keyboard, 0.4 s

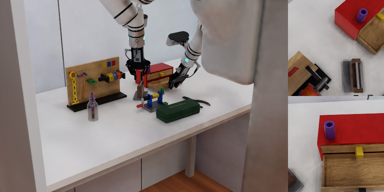R 125 554 1435, -32 85 42, 80 0 60, 22. L -20 474 1320, 3 97 25, 99 0 -13, 17. Camera 578, 0 39 92, 100 0 0

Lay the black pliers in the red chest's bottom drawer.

R> d7 r12 s9 k1 l1 z3 L> x1
